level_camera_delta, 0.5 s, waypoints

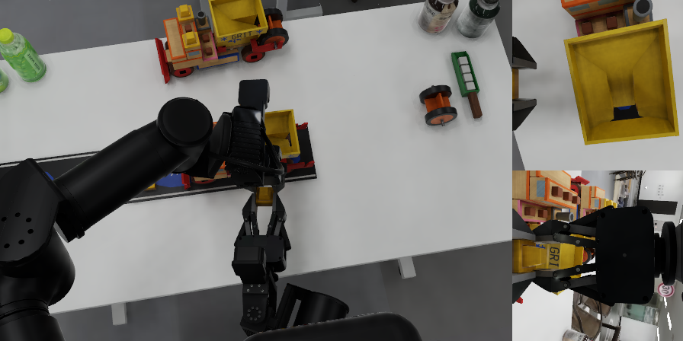R 16 961 252, 6 18 98, 99 -16 -3, 31. L 17 959 285, 16 99 -3, 99 -16 -4, 31. Camera 1113, 0 95 31, 100 0 0

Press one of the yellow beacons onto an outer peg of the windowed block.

R500496482499501499515 L500501498501500501470
